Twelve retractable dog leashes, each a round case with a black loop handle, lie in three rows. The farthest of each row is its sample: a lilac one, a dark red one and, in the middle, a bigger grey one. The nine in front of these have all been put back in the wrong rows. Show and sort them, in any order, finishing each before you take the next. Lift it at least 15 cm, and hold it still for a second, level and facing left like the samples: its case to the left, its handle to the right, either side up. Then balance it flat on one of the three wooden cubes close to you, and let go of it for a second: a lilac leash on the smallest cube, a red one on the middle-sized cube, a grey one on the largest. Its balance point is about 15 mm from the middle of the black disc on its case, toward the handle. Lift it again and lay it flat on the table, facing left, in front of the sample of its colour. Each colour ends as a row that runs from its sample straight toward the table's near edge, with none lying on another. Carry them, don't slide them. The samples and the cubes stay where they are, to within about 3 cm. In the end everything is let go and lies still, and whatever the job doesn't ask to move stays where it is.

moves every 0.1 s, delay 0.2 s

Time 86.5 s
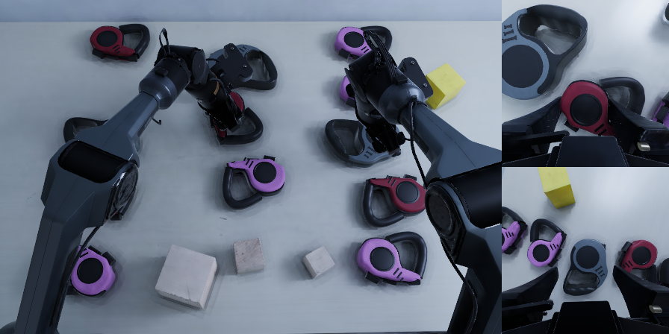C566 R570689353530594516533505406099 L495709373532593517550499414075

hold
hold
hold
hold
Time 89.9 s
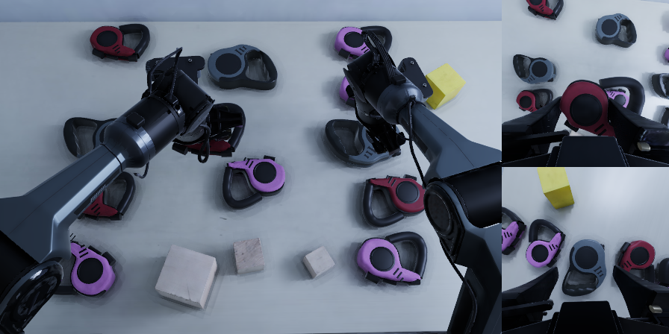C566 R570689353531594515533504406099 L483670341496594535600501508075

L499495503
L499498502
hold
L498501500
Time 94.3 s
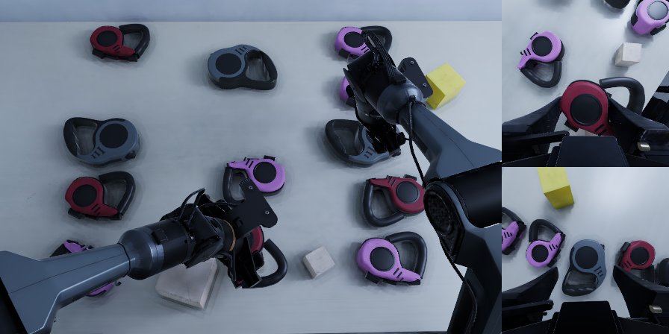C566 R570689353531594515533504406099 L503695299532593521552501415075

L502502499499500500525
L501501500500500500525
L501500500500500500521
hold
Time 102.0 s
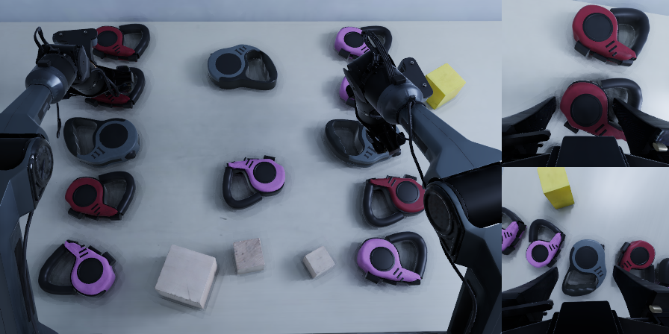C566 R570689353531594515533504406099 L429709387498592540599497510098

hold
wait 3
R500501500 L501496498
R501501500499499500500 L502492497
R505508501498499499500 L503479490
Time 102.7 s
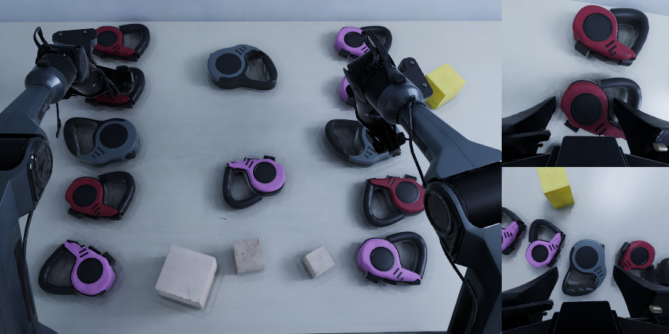C566 R570689353531594515533504406099 L429709387498591540599497510098

R508514502497500499500 L504469484
R511525503497500499500 L505461476498498500500
R514532505 L506458471497497499500
R515534506 L508460458495490498500
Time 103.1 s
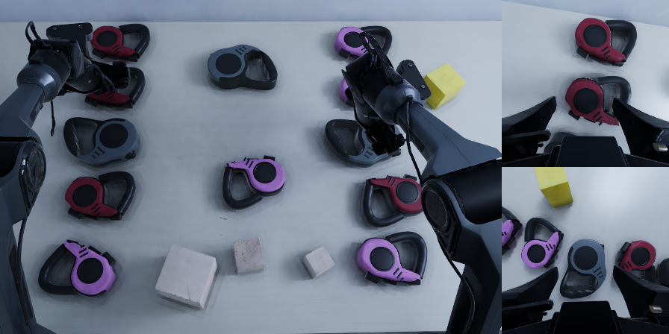C566 R570692353531594512533502405099 L430700385498591542599497510098

R514534506 L509463446493484497500
R512527504 L509467432492477496500
R510521503 L507470423492473496500
R507513502 L503475417493470497500
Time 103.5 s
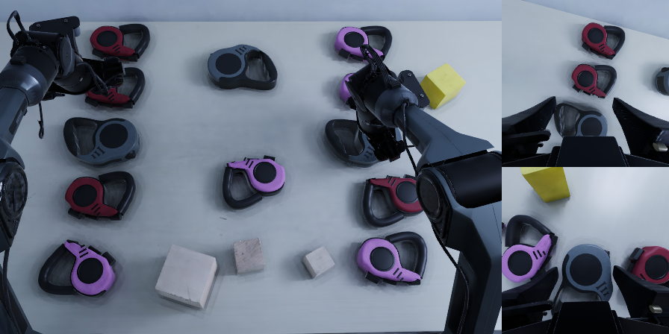C566 R574702354532594512533500406099 L432685372496592538597495522098

R505508501 L499478414494469498500
R504505500 L494483412495468500500
R503503500 L491487412496468501500
R503503499 L486493413498468502500
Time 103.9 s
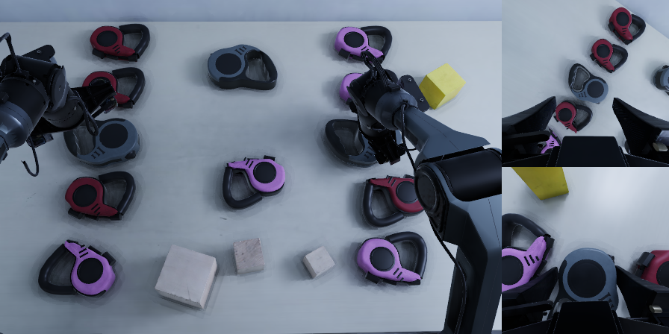C566 R575706355531594512534501406099 L433674346488594530585494552098

R504503499 L483497415499468503500
R503503499500500500460 L483501428499472503500
R503502499500500500460 L484503440500476504500
R502501500500500500460 L488504461499484503500
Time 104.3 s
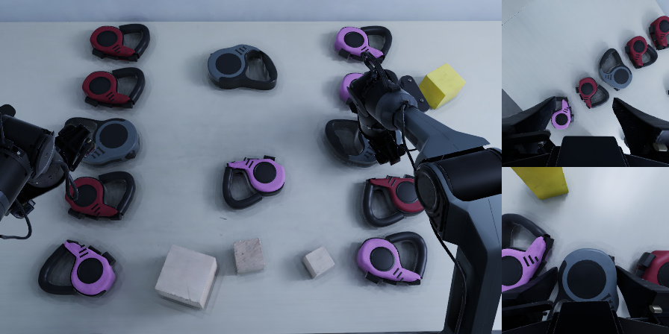C566 R576706355531594512534501406094 L428670319478594525562494578098

R502501499500500500460 L492504476499490503500
R502501499499501500460 L495503488498495502500
R502501499 L497502494498498502500
R502501499 L497502496
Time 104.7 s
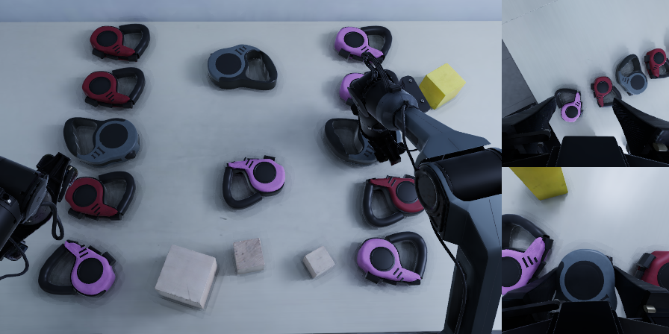C566 R576706355531594512533501406089 L425671308472593522547494588098

L497502496
L497502496
L497502496
L498502497
L499502498
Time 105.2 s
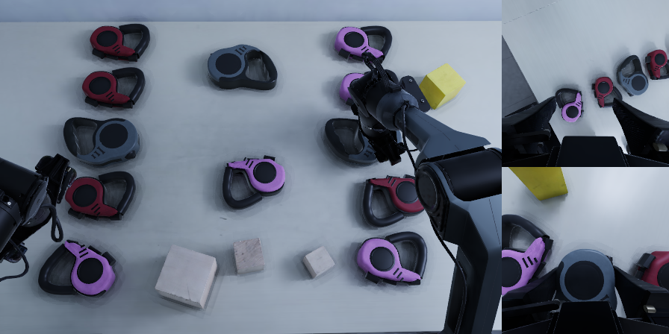C566 R576706355531594512533501406089 L425671307471593521547494588098

L500502499
hold
hold
R499498499
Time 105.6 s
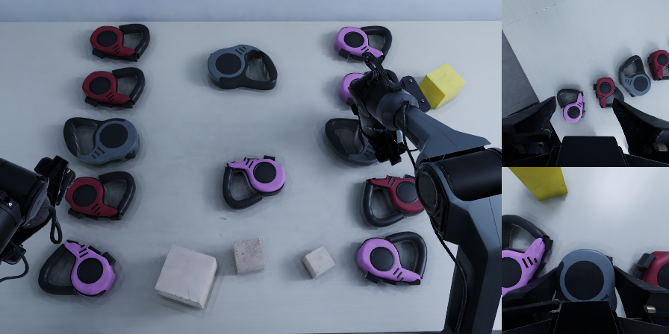C566 R576706355532594512533501406089 L424671307470593520546495588098

R499494499
R498481499
R497468498500500500490
R493457497499496500490
R487448499499491501490
R472452496497479503490
R459460491494468505490
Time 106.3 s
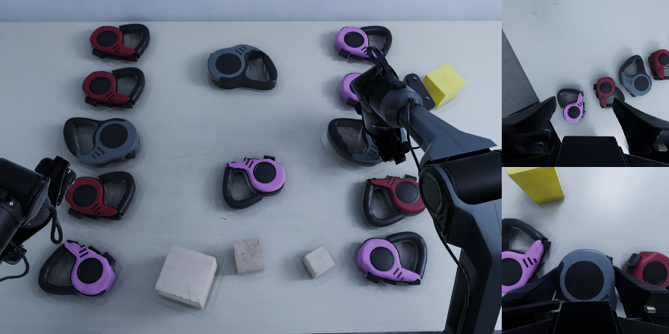C566 R577701353532594509534497406089 L424671307470593520546496589098

R444468483492456506490
R435472479491449507490
R434473473492445507490
R435474470492443506490
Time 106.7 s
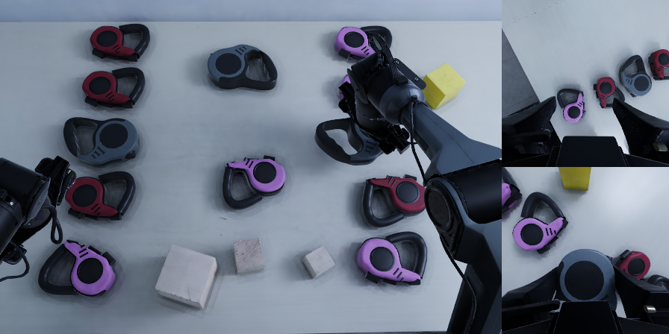C566 R567692352524597510563493423089 L424671307470593520546496589098

R438473466494442506490
R440473465495442507490
R442472461497442507490
R443472460498442508490
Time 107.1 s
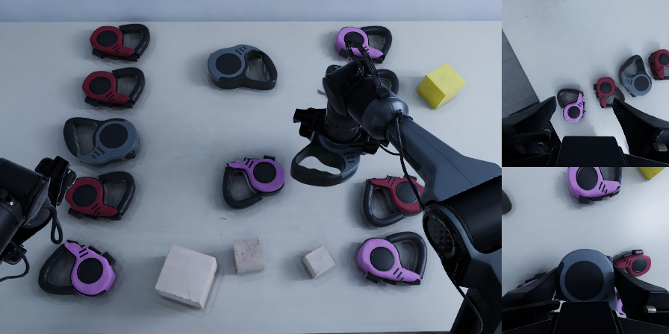C566 R549687345510599510597493475089 L424671307470593520546496589098

R445472457500441508490
R446472455501441509490
R449471452503441510490
R451471450504441511490
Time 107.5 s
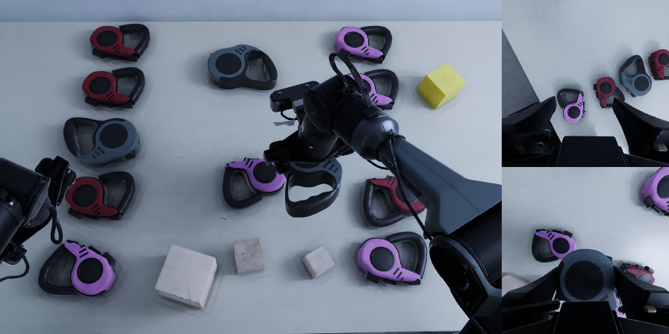C566 R532682336496600507593501537089 L424671307470593520546496589098

R453470448505441511490
R455470447506441512490
R459469445508442513490
R462469444508443514490
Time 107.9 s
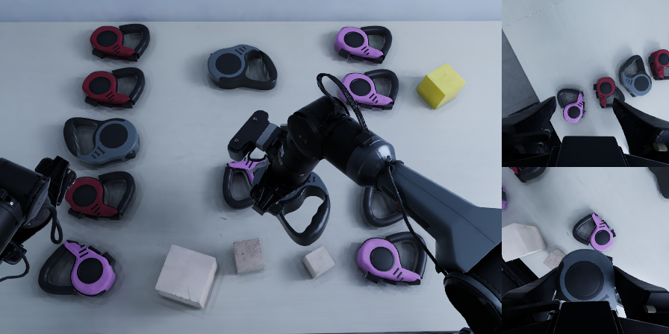C566 R516676322483599501552508585089 L424671307470593520546496589098

R469472450508451513490
R474474457507459512490
R482479469505473509490
R487482479503483507490
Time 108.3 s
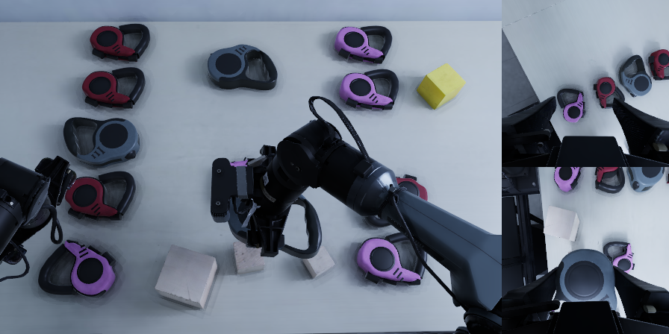C566 R504670307473596494495505600089 L424671307470593520546496589098

R491485487502491505490
R493487490501495504490
R493487491501496504490
R493487491501497504490
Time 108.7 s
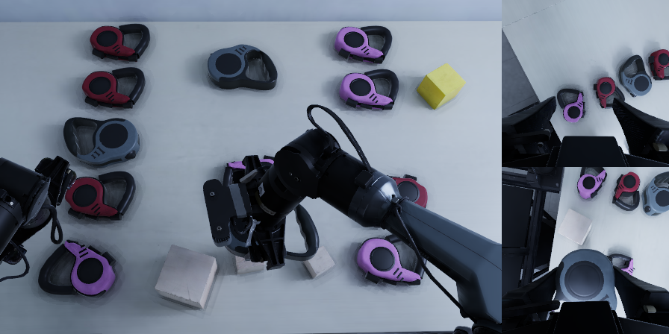C566 R501668303470595492478502598089 L424671307470593520546496589098

R493487491501497504490
R494487492501497504490
R495489494500498503490
R496493497
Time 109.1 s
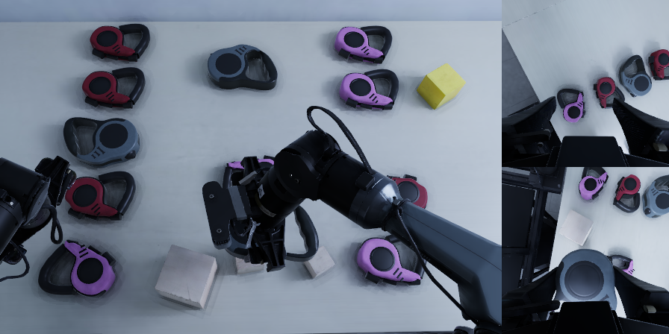C566 R500667301468595492476501597089 L424671307470593520546496589098

R497495499
R498497500
R499498501
hold
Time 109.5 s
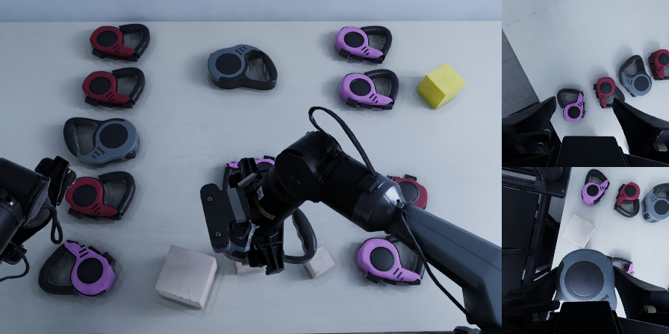C566 R500665300467594491475501597089 L424671307470593520546496589098

hold
hold
hold
hold
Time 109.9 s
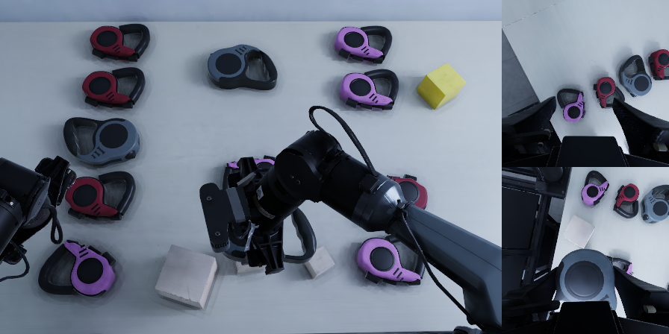C566 R499665301467594491475500597089 L424671307470593520546496589098

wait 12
R498501500
R496502500
R484504497
R471508493501499500490
R455513487
R445517484
R444521481501500500490
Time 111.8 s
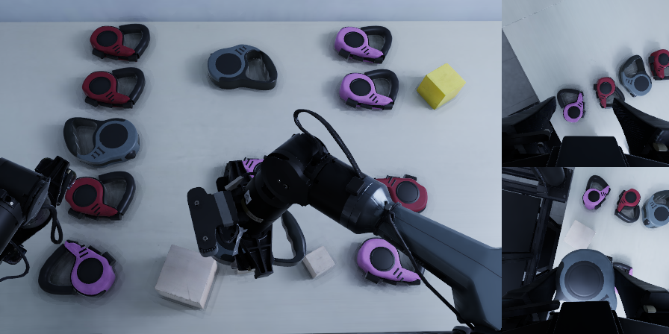C566 R494665298467594490474501596089 L424671307470593520546496589098

R447523480501500501490
R460528484
R471532489
R484532496
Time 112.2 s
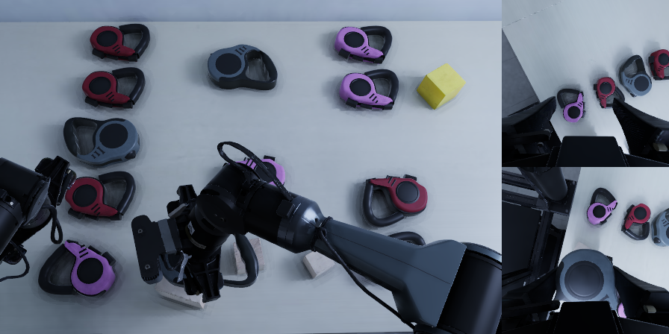C566 R476672291468594489472501596089 L424671307470593520546496589098

R492531501502500501490
R498527503
R499522503
R499515502
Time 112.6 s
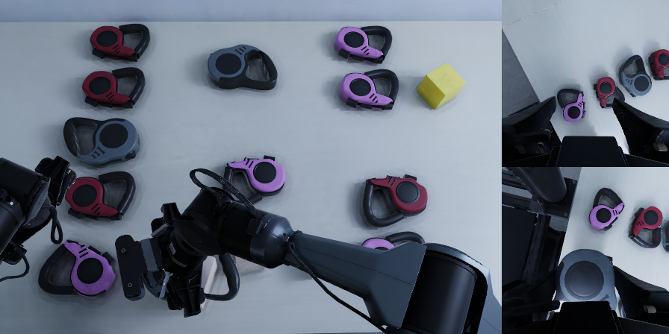C566 R471681288467594490472500596089 L424671307470593520546496589098

R499510502
R499507502
R499506502
R500506502
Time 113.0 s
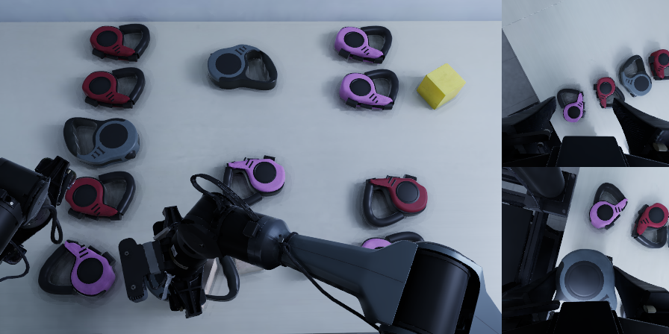C566 R471684289467594490472500596089 L424671307470593520546496589098

R500506502
R500505501
R500503501
R500501500500500499514
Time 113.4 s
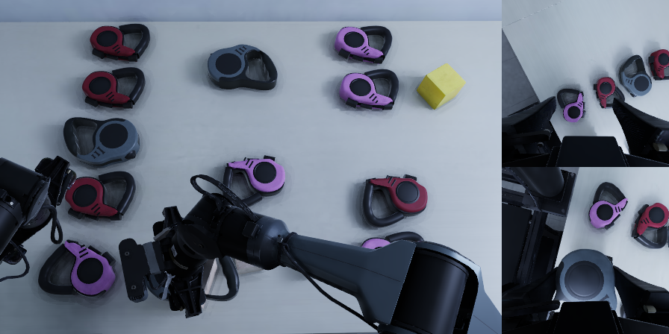C566 R471685289467594491472499596089 L424671307470593520546496589098

R500500500500500500511
R500500500500500500509
hold
hold
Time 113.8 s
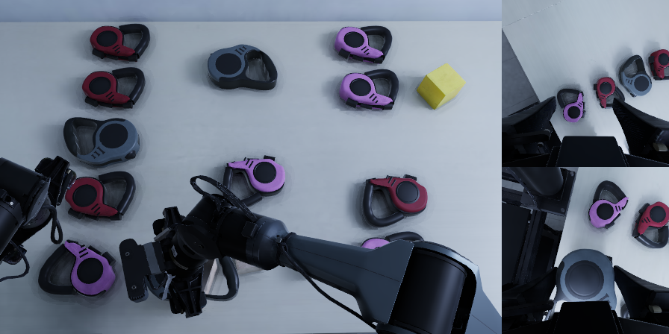C566 R471686289467594491472499596098 L424671307470593520546496589098

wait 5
R503497502
R505493503500501499500
R510480504
R515467505
R519459511
R521459515
R526474531501504498500
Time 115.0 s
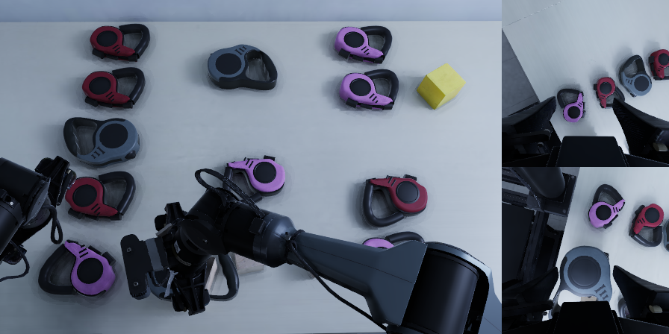C566 R473680290467594491472500596099 L424671307470593520546496589098

R529487544502506497500
R536501560502508496500 L503500500500502500500
R540509568502509496500 L506501500500504500500
R547515571501510496500 L522501501500512500500
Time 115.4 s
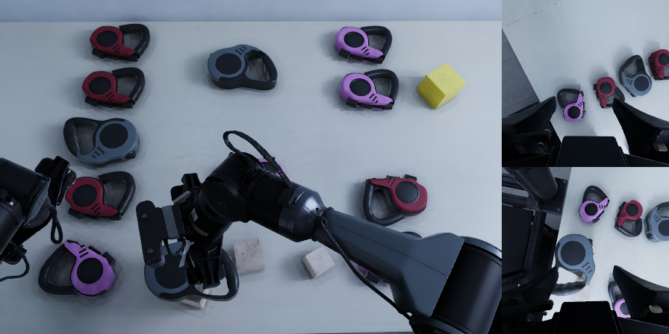C566 R480672300467594493477499597099 L424671307470593520547496588098

R551519570500510496500 L537500501500520500500
R557520565499509495500 L558500496500531500500
R560520562499509496500 L571500491500537500500
R564520556499509496500 L577500480500542500500
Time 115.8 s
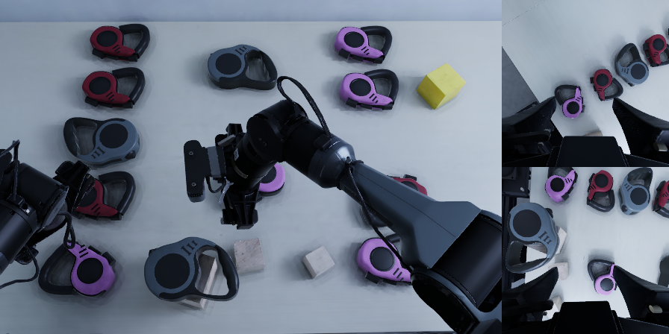C566 R495675323468595499490498599099 L433672306473593524560497580098

R567520552498509496500 L579500472500544500500
R570520546498509497500 L573500461500543500500
R573519542498509497500 L567500454500542500500
R575519535498509498500 L552500456500535500500
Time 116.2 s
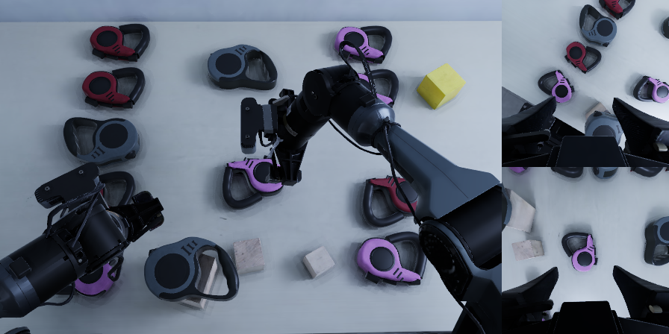C566 R520682345472596503503498600099 L461672296488593534593498538098

R575519530497509498500 L540500461500529500500
R564517522497507498500 L524500475500518499500
R553515515497506499500 L514499485500511499500
R534510507497503499500 L507499494500505499500
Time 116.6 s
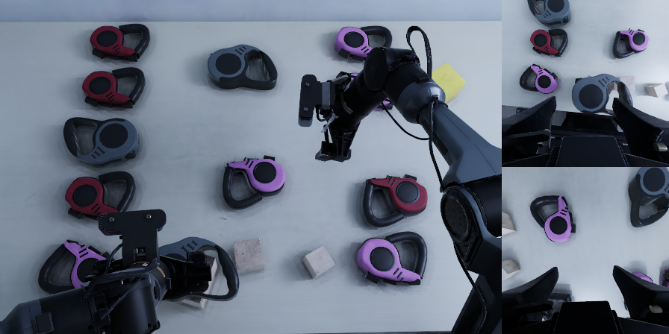C566 R541686355474596505513499599099 L474672283499593536600499505098

R520507501 L503499497
R509504498 L502499499
R504503497 L502499499
R503503497
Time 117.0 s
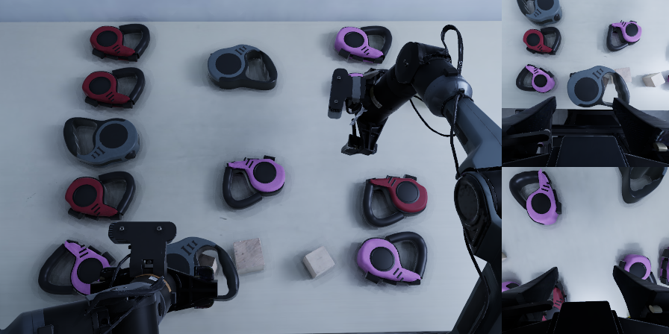C566 R553689359474597505517499599099 L476673280501593536600499499098

R502503497
R503503497
R503503497
R502502497
R501501498
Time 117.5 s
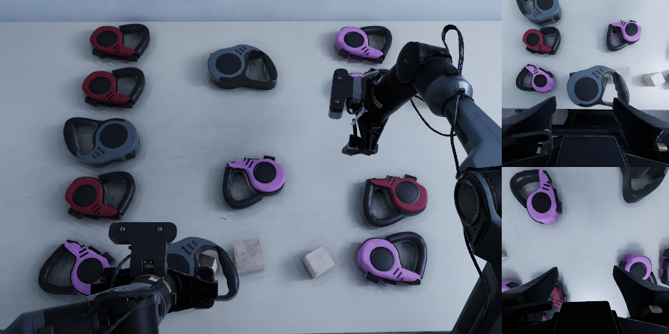C566 R553689358474597504517500599099 L476673280501593536600499499098

hold
hold
hold
L500501501
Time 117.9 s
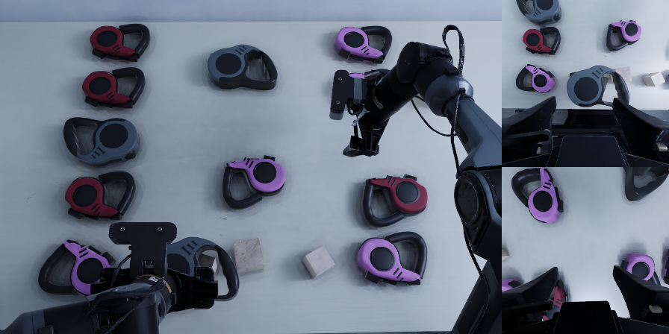C566 R553690358474597503517501599099 L476673280501593536600499499098

L500503502
L500515506
L499528509
L499536512
L499539514
L499533514
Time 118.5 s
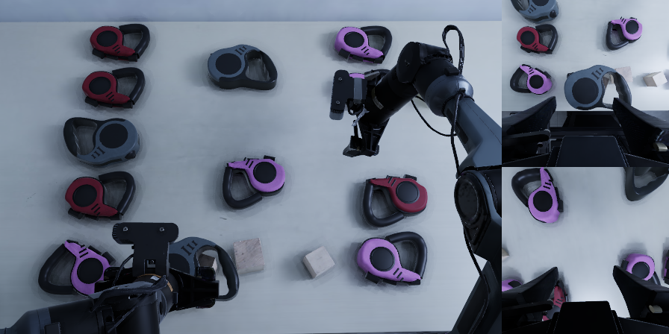C566 R553690358474597503517501599099 L477677281502593536600498498098

L499527512
L499517508
L499511505
L498506503
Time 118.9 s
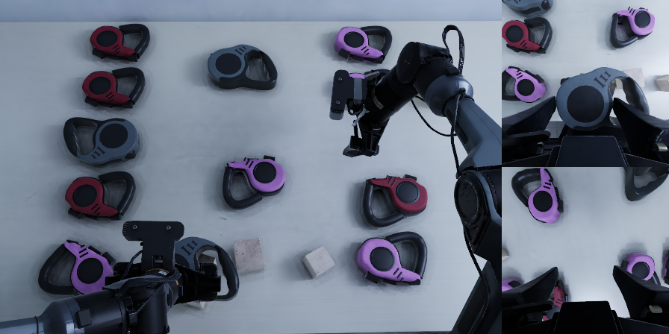C566 R553690358474597503517501599099 L477687285503593536600498497098

L497505502
L496504502
L496504502
L496503502500499501460
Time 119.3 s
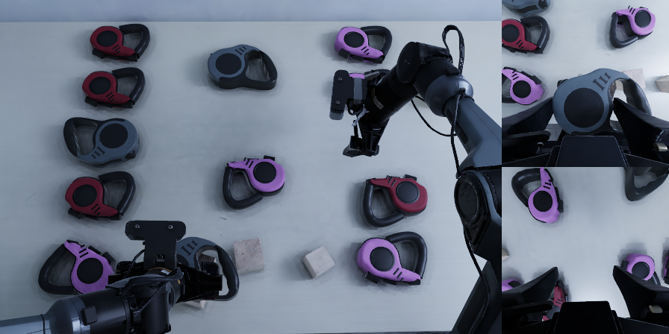C566 R553690358474597503517501599099 L477688285503593536600498497098

L497503501500499501460
L498502501500499500460
L499502500500499500460
L499502500500500500460
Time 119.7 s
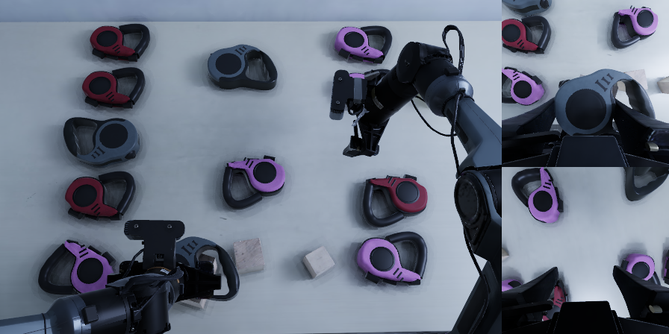C566 R553690358474597503517501599099 L477689285503593536600498498086

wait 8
L499498499
L499495498
L499481498
L500468499
L505457503
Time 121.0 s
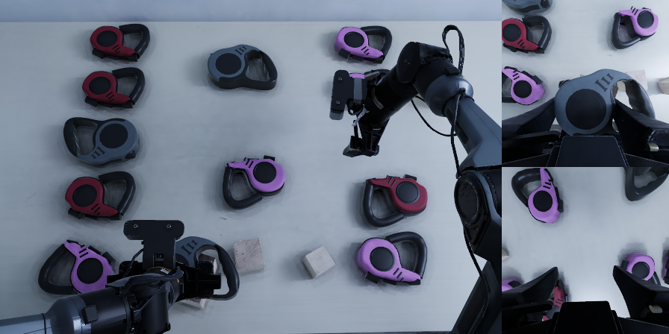C566 R553690358474597503517501599099 L476688285502593536600499498086

L511453507499500498490
L522460519
L531468529
L539480543499502498490
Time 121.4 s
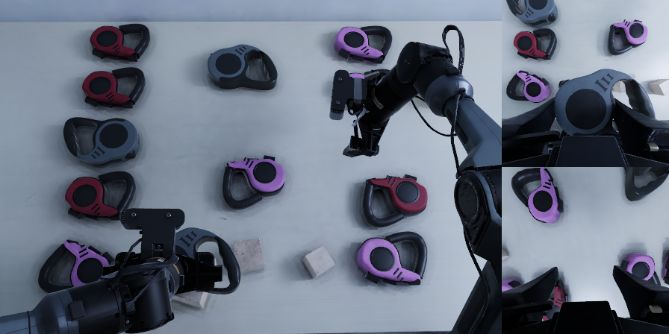C566 R553690358474597503517501599099 L478678288501593536600500499086

L543487552499502498490
L541493561499503498490
L539496565500503497490
L534501570500503497490
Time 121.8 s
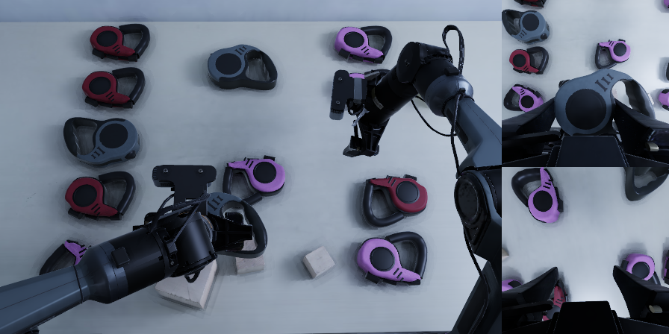C566 R553690358474597503517501599099 L489674302499594534600501499086

L530504573501503496490
L523508577502503496490
L518510579503503496490
L510514580503503496490
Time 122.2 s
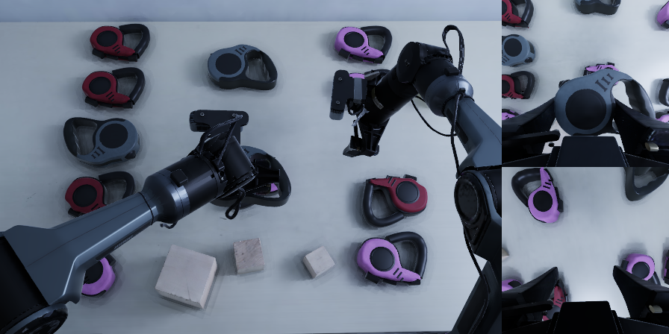C566 R553690358474597503517501599099 L498678325499595532600502498086

L504516580504503496490
L497519574504503496490
L494520569504503496490
L495523553505503496490
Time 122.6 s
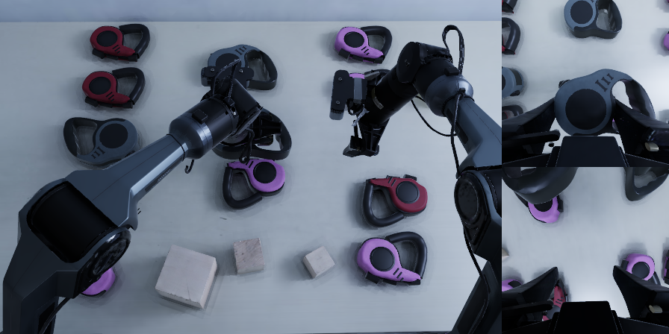C566 R553690358474597503517501599099 L499688351500595532600501497086

L497525539505502497490
L503522523505502496490
L508518514504502496490
L511509509504502496490
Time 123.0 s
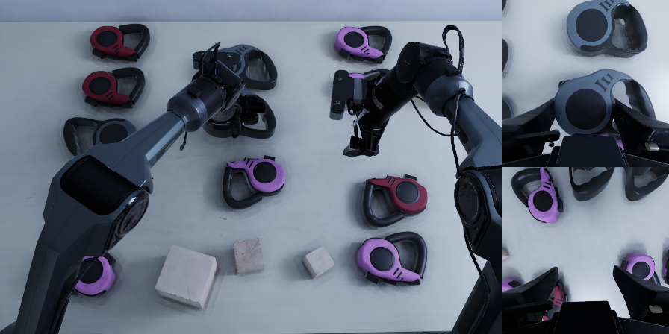C566 R553690358474597503517501599099 L494704367500595533600502497086

L510504507504502497490
L509498505504501497490
L507497503503501498490
L506497501
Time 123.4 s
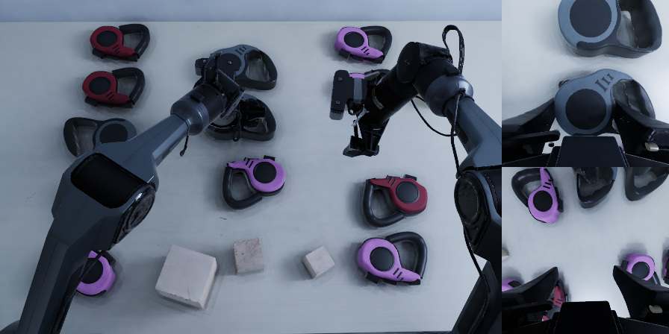C566 R553690358474597503517501599099 L495708369502594535600500496086

L505497500
L504497500
L504497500
L505497500501501499514
L504497500501501499514
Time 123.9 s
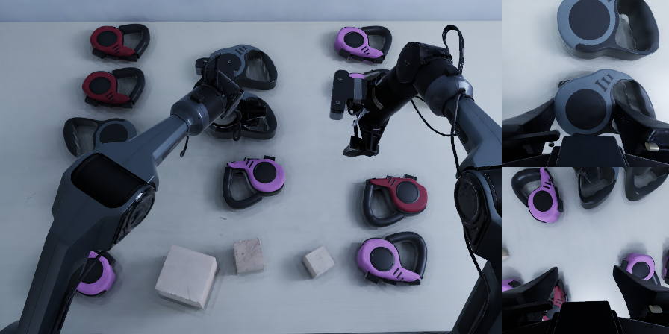C566 R553690358474597503517501599099 L496708369503593536600499496086

L504497500501501499512
L503497500
L502496500
L501496501
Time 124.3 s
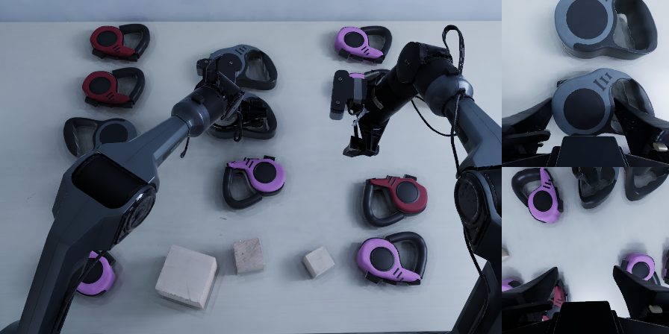C566 R553690358474597503517501599099 L496709369503593536600498495099

L500497501
L500497501
L500497501
L500497501
L500497500
L500497500
L500498500
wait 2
